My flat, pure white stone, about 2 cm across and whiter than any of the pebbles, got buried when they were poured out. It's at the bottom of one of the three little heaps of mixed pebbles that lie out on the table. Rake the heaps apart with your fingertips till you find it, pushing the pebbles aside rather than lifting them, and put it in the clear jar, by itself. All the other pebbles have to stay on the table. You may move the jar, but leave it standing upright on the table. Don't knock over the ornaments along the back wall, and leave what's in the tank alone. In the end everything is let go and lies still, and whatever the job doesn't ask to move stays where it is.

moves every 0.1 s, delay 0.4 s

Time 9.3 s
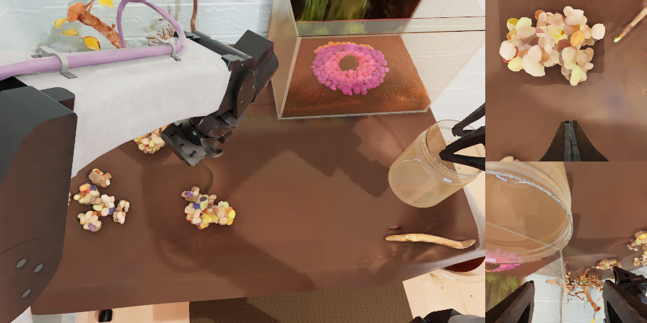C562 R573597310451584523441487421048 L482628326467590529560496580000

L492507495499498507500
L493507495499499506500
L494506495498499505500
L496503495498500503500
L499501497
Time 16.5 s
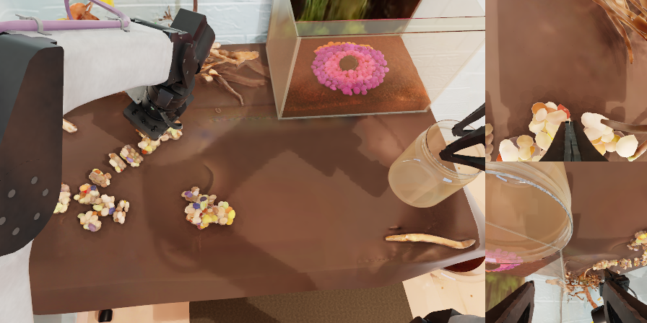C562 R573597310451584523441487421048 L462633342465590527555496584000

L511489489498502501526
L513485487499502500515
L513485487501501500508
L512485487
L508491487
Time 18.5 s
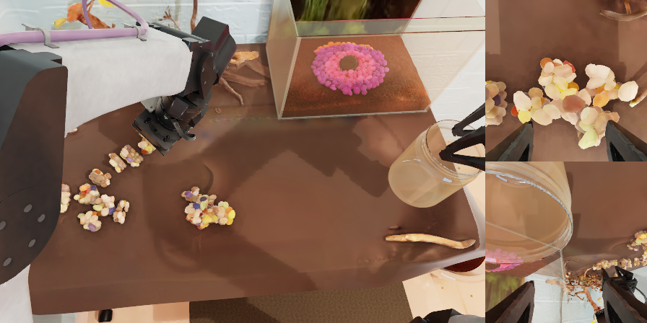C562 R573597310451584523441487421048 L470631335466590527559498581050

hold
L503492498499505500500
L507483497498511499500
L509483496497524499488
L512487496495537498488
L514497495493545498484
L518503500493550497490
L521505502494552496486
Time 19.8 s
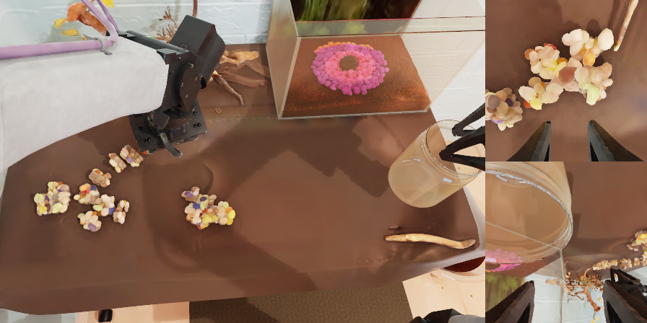C562 R573597310451584523441487421048 L473627328484594531594506532021

L518509502498544494493
L518514501499532494500
L516523502500520494500
L513531503500512495500
L511528504500508495500
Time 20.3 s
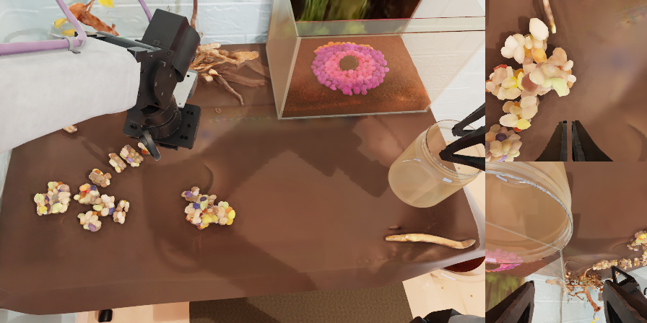C562 R573597310451584523441487421048 L475628327505596527597502474000

L509521505500505496500
L509511506501504495500
L509508507501504495500
L508508505500504496500
L508508504500503496500
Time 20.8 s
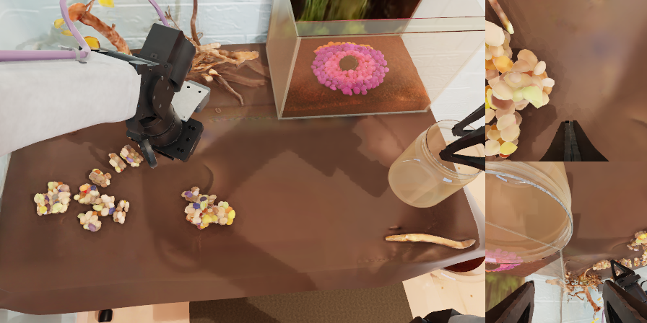C562 R573597310451584523441487421048 L477634326509597524592501461000

L506508503500502497500
L504505503500501497500
L502502502
hold
hold
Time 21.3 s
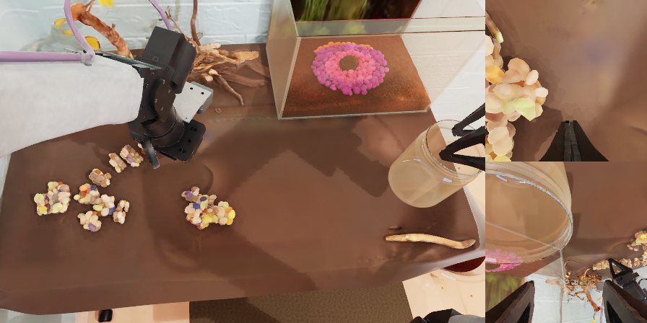C562 R573597310451584523441487421048 L478636327512596525591499459000

hold
hold
L480501508
L460501518
L444500526
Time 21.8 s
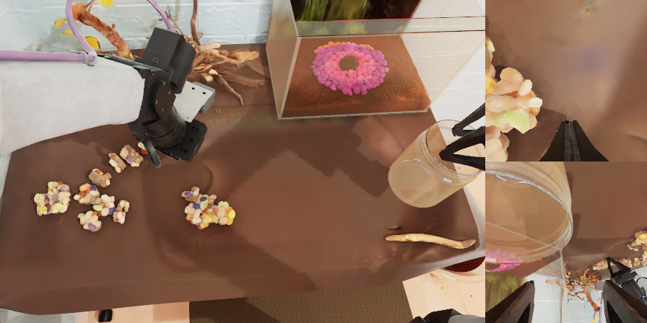C562 R573597310451584523441487421048 L479636328514596526591497458000

L441496530
L465495520501504501500
L486497508500505501500
L503492500499506501514
L510487499499505500514
L512481499500503500529
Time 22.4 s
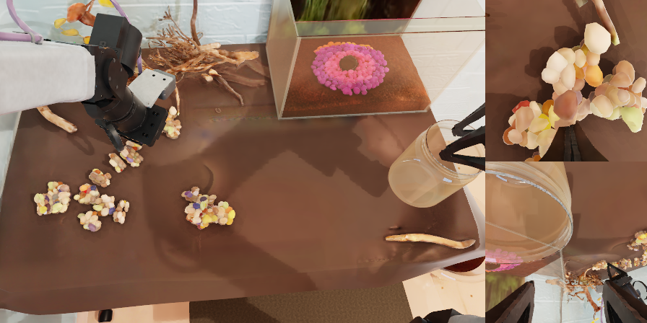C562 R573597310451584523441487421048 L458637337513596526593497463000

L512476498502502499518
L515475495503502499523
L516472494505501498514
L517474493506500498507
L517480491505499498500
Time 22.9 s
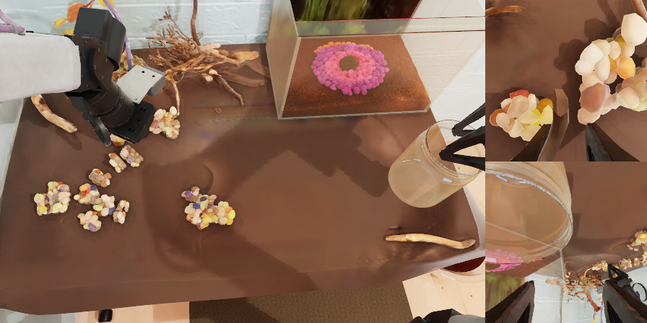C562 R573597310451584523441487421048 L458637335513596523591497460031

L515486493505499498500
L512489496505499498500
L508488500505498498500
L506485504505498498500
L505484505505498498500
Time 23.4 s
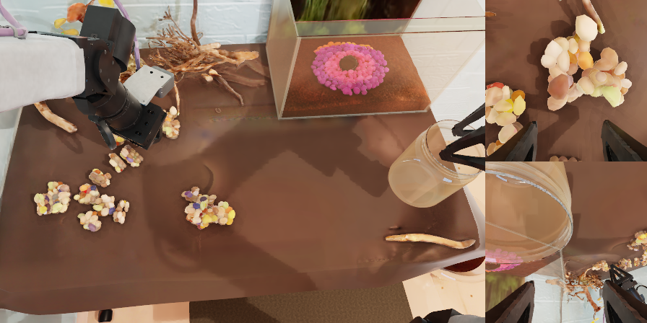C562 R573597310451584523441487421048 L463633332515596525590497457045

L505484504505499499500
L505484504505499499500
L505484503504499499500
L504486503504499499500
L502492501
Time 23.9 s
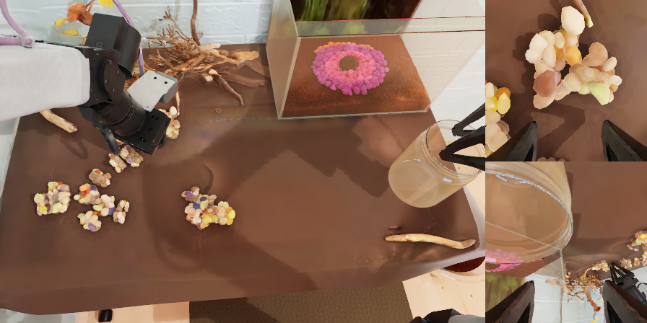C562 R573597310451584523441487421048 L464634331515596525591497458045

hold
L500502499
L500502499
hold
hold
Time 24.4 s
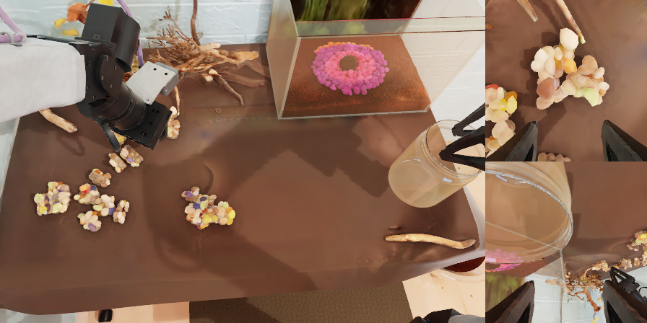C562 R573597310451584523441487421048 L465630332516594530591498459045

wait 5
L501490497
L503478494
L510461484499498500500
L515445478499496500500
L526453462495486500487
L532470448491476501487
L535492433485468501482
L532506426482463502489
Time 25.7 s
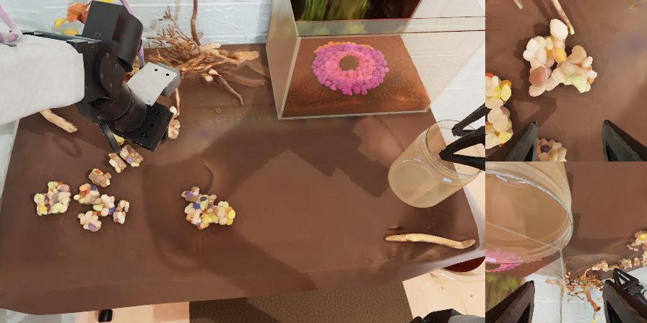C562 R573597310451584523441487421048 L468623328515595528591497459045

L527509426481459503483
L526506428483457504489
L523507435485457504484
L520511441486458504490
L508523458489467504500
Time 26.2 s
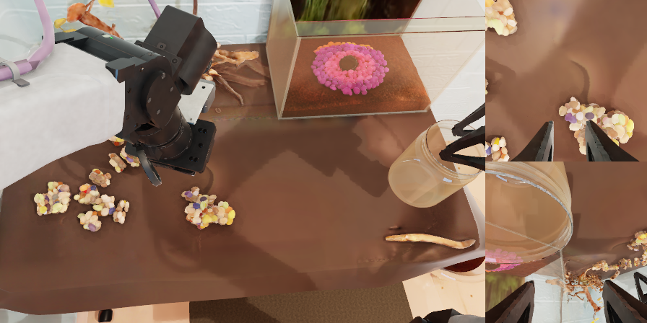C562 R573597310451584523441487421048 L487616305509598519599494485016

L501535472492477504500
L495542485495486504500
L497543493497492503500
L501528499499495501500
L502515502
